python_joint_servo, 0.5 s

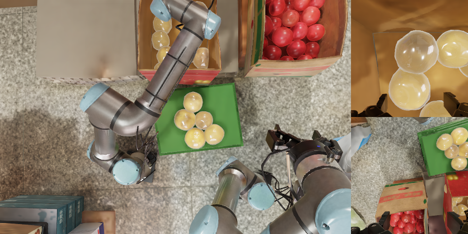R joints 59 -114 48 -49 -77 -28, 261 -226 514, 46 -1 -89, 0 100 -1, 88. L joints 66 -58 49 -83 -82 -122, 729 159 122, 8 11 -99, -99 -14 -10, 87. Camera 212 4 1205, 5 10 -99, 16 -98 -9
right.servo_j([1.027, -1.987, 0.844, -0.849, -1.343, -0.492])
right.gripper.move(0.088)
left.servo_j([1.155, -1.014, 0.858, -1.451, -1.432, -2.127])
left.gripper.move(0.087)

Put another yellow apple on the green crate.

left.servo_j([1.163, -0.996, 0.848, -1.453, -1.428, -2.126])
left.gripper.move(0.088)
